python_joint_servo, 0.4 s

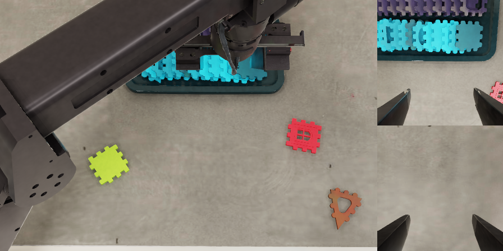R joints -23 65 48 -60 -6 -23, 201 -372 99, 20 0 -98, 0 -100 0, 65. L joints -52 129 129 -82 -10 -52, 311 -42 139, 19 2 -98, 1 -100 -1, 65. Camera -9 12 701, 37 0 -93, 0 -100 0
right.servo_j([-0.405, 1.140, 0.836, -1.041, -0.102, -0.405])
right.gripper.move(0.065)
left.servo_j([-0.902, 2.248, 2.256, -1.440, -0.180, -0.903])
left.gripper.move(0.065)

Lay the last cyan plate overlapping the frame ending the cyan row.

finish()
